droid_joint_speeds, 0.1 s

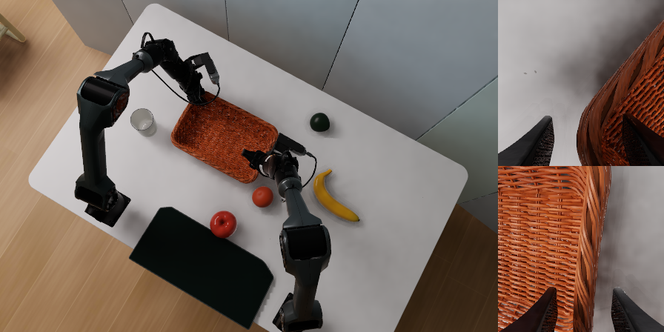R joints 39 119 -70 17 30 21, 319 -12 53, 13 34 -93, 9 -94 -33, 40. L joints 7 125 -83 -25 55 55, 410 253 53, -2 -42 -91, -60 -72 35, 47. Camera 34 -137 1391, 19 11 -98, 50 -86 0

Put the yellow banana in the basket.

[-0.06, -0.28, 0.13, 0.01, 0.15, -0.12, 0.58, 0.08, -0.18, -0.06, 0.07, 0.24, -0.04, 0.53]
